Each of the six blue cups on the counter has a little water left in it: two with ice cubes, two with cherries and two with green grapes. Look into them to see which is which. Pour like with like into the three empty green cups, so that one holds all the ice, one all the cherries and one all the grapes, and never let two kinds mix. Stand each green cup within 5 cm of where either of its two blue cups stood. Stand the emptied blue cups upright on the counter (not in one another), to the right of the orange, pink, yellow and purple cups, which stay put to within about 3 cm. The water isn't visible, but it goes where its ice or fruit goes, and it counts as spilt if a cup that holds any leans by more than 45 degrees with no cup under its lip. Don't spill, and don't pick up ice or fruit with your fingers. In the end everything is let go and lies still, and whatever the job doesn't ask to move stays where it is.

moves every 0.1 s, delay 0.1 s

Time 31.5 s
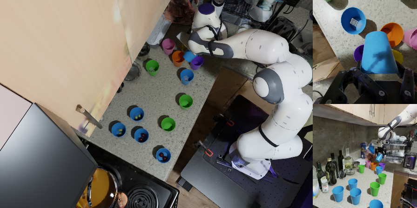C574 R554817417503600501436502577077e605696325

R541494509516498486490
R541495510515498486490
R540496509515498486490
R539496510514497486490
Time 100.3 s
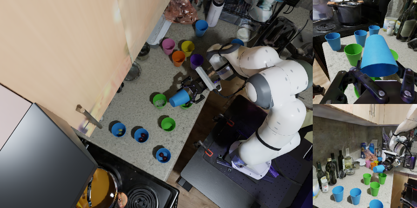C574 R530823349423545454449499586078e599693318

R526500538514504473490
R527501540514504473490
R527500541514504473490
R527498542514503474490
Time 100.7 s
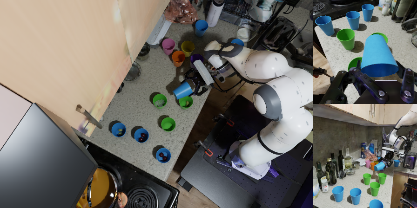C574 R537823361436569466453500588078e602688309

R527494544513503475490
R526490546513503476490
R526489548512503476490
R526488548512503477490
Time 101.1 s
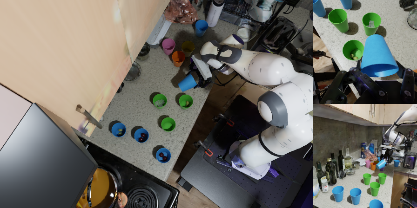C574 R546820373454585476456501590078e603685304

R525489549512504477490
R525490550513504476490
R524493550513503476490
R523494551512503476490
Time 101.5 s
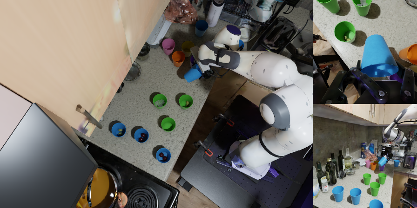C574 R554816385475596488459501591078e604685302

R523496552512503476490
R523499554512503476490
R523502556511503475490
R522505556511503475490
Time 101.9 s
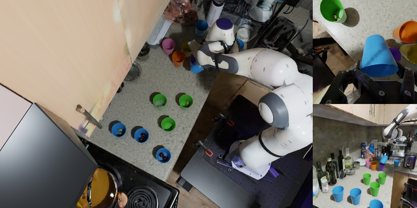C574 R562813397497600499463499593078e602686304

R522506556510503475490
R523506555509502475490
R524506555508502474490
R525506555508502474490
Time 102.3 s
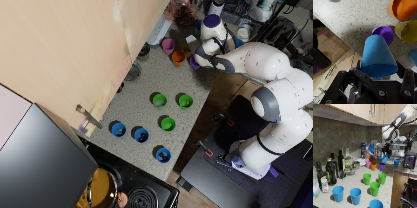C574 R570813410520598509467499594078e598689310

R524507556508502474490
R524508556508502474490
R523508557507502477490
R522507557506502479490
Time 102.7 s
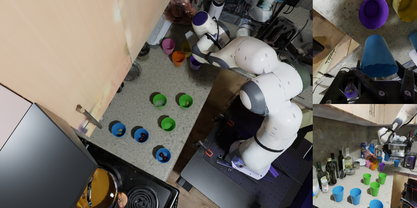C574 R579814422542590514471499596078e591695318

R522507558505502482490
R522505558504502486490e483536539
R521505558503501490490e489536539
R521504558501501493490
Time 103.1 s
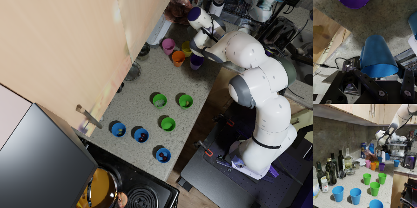C574 R586815435553584515475498597078e586702326

R521507556500501495490
R519509553499500496490
R512521544498499497490
R506532534497498498490
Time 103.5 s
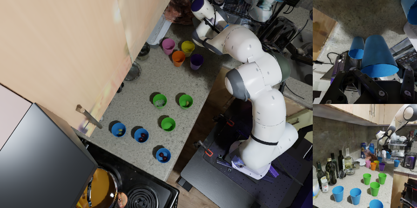C574 R594814448556582515480496598078e586709334

R499545523497498499490
R494553515497497499490
R492554512497497500490
R491546511499496500490
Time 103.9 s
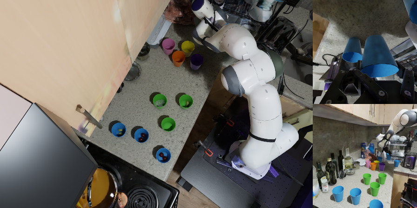C574 R596825451558581512480499598078e585716339

R492540512500497501490
R492534512500497501490
R493530511
R493527511500497502490
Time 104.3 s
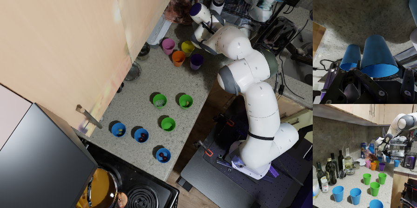C574 R596833451558580512480500598078e583721342

R493526510500497502490
R493524510500498502490
R493523509
R492523509
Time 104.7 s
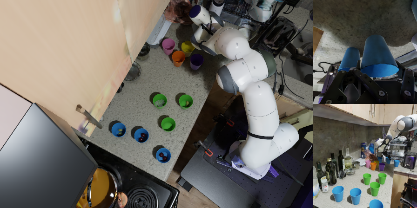C574 R596837452558580512480500598078e583724343

R492523509500497502490
R492522509500497502490
R492519508500497502490
R493516508500498502490
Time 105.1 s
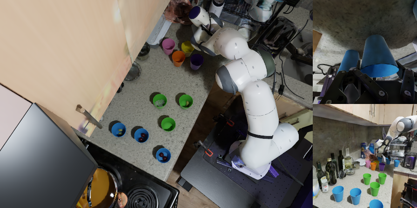C574 R596839452558580512480500598078e582725344

R493514508500498502490
R493513508500498502490
R493513508500497502490
R494512507
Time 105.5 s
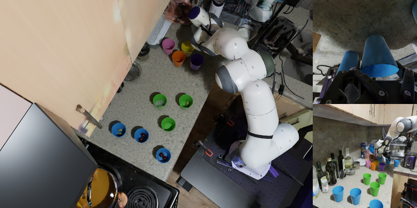C574 R595840453557581513479499598078e582726345

R497509505
R499505503
hold
hold
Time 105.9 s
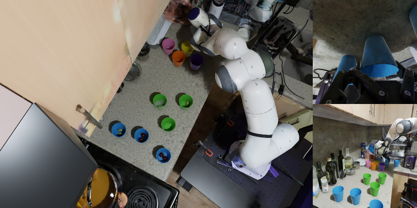C574 R594843454556581514478499598078e583728346

hold
hold
hold
hold
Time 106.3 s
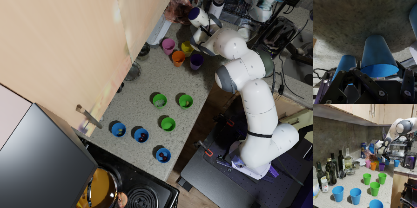C574 R594843454556581514478499597078e583728346

hold
hold
hold
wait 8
R500499498500501500514
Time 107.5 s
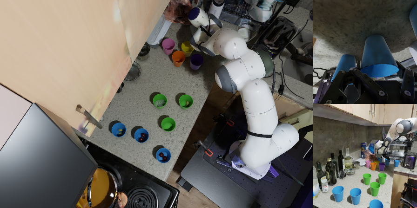C574 R594843454557581514477499597078e583728346

R500499499500501500509
R500499499500501500509
R500499499500501500505
hold
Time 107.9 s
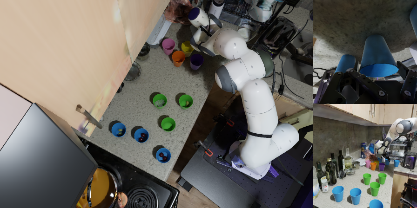C574 R594843454557581514477499597087e583728346

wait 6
R497490498
R494481497
R490468495
R487458494
R485456488
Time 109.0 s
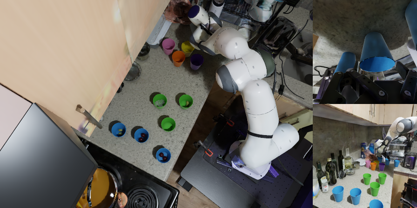C574 R592836454557581514478498598087e583725344

R485457482499498500500
R483471471499496499500
R483482463498495499500
R482493455498495499500
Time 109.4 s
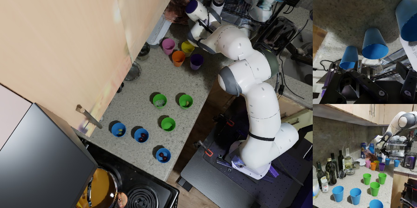C574 R587825450556582515477498597087e583717339

R481498451499495499500
R480499451500495499500
R480499452501495500500
R479499454502495501500
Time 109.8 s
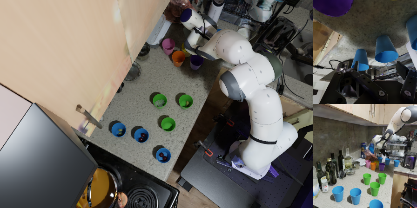C574 R580825436557581515473501596087e581709331

R480499455502495501500
R480499456502495501500
R480499456502495501500
R480499458502495502500e509478477
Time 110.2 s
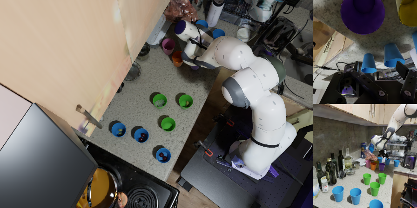C574 R573825422557581517469501595087e581703324

R480499458502494502500e509480477
R480498458502495502500
R481498459502495502500
R480498459502495502500
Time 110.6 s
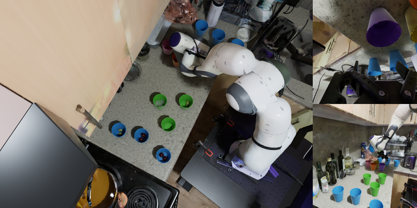C574 R567825409556581520465501594087e583698318

R479499459502495502500
R479499460502495502500
R479499460502495502500
R480499460501495502500
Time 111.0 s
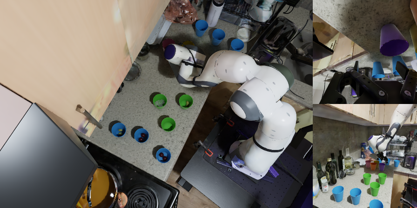C574 R560825396554581523461501592087e584694312

R480498461501496501500
R480498461501496501500
R480497461502496501500
R481497461502497500500
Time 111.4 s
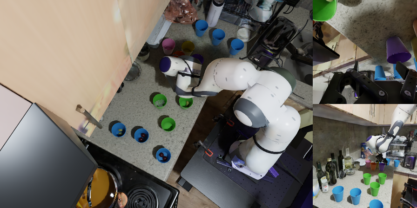C574 R552825383552581525456500590087e584692307

R481497460501497500500
R481496460501497500500
R481497460501497500500
R481497459500497500500
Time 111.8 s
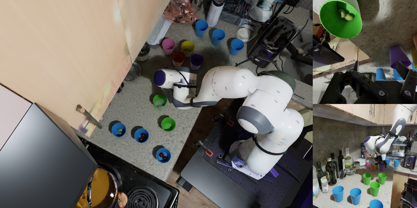C574 R546825370551581529452499588087e584690302

R480497459500498501500
R480500458500498501500
R481503460
R486503470
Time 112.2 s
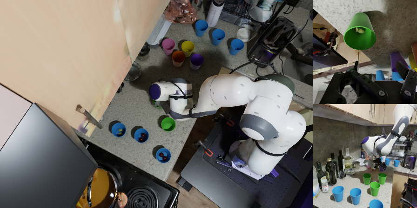C574 R539825358550581532447498585087e584689298

R488507475499501500500
R490509480498501500500
R490510482
R490511483498501500500
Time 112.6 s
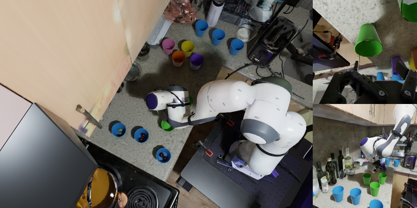C574 R537826351549581533446498584087e583689296

R492510488
R492511489
R493511491
R492511491
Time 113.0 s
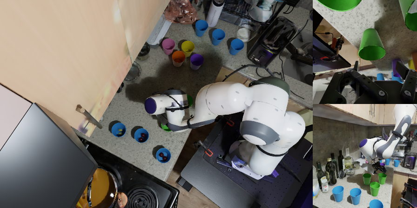C574 R535828347549580534444499583087e582689296

R492511491499502501500
R491512491
R491512491
R492510494
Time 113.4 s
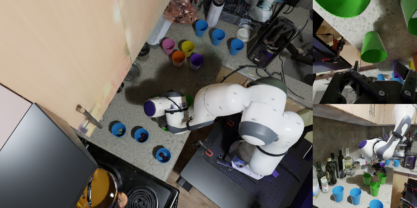C574 R534829345549580534444498583087e581690296

R493509496
R493508498
R493507499
R493507499
R493507499
R493507500
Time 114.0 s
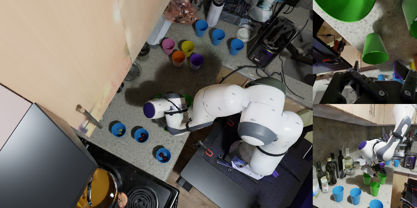C574 R534830344549580534445499583087e580690296

R493505501
R495504502
R497502502
hold
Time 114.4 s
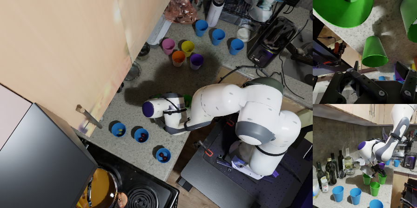C574 R533832344549581532446499584087e578691296

hold
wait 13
R502505501
R502512502
R502521505
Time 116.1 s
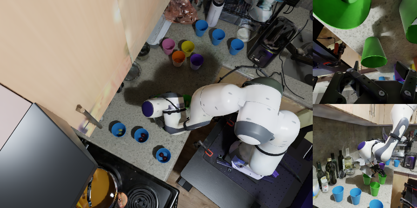C574 R532832344549581532446499584087e577692297

R502529507
R505533509
R507534510
R511529511
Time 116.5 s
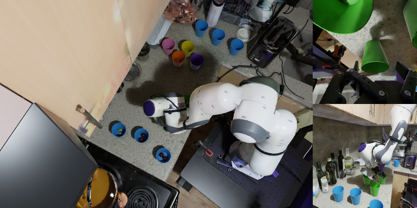C574 R534839345549582530446500584087e575694299

R514524512
R516516513
R518509514e499501501
R517504514e502499499
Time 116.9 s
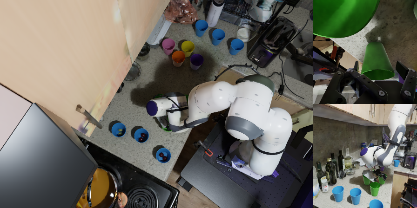C574 R538844347549582530447501585087e573695300

R515502513
R510500508502497500500
R505499505501497500500
R502498503501497500460
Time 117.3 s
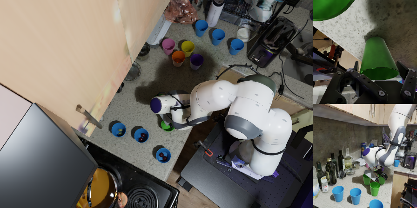C574 R542845350549582530448500585087e573695301

R501498502501497500460
R501498502501497500460
R502498503501497500460
R502498503501497500460
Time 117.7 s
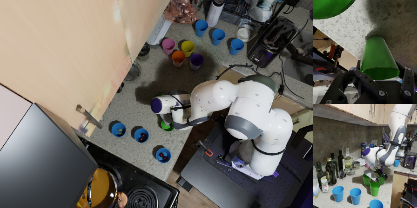C574 R542844350549582531447500585078e574695300

R501498502501498500460
hold
hold
hold
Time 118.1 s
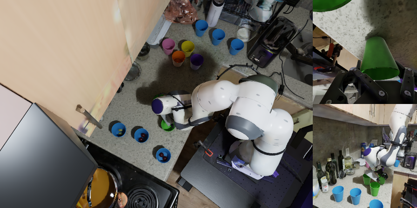C574 R542844350548581532445499584078e574694300

hold
R500493500
R500485500
R500472500
R501460499
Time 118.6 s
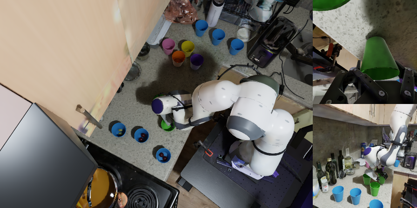C574 R541842351547582533445498584078e577693299

R503448497
R503441494
R504442491498502498490
R504446490498502498490
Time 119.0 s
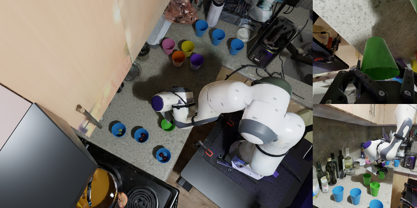C574 R541827353547581535444496583078e585688295

R504464490497502498490
R505480490497502498490
R505493491497502498490
R505499491497502497490
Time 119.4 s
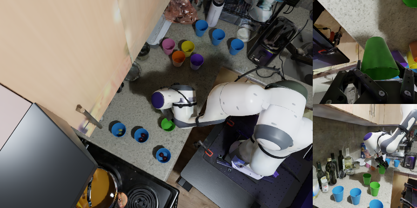C574 R541818352546582535444495583078e592685291

R503501492497502497490
R502500493497502497490
R500500495498501498490
R499499498
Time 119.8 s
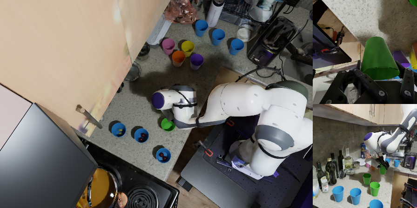C574 R542818350548581533445498584078e592685291

R498499500
R498499502
R498500502
R499501502
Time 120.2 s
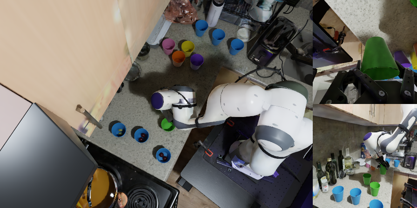C574 R542818350548581533445499584078e592685291

R499501502
R500502501
R500502501
hold
hold
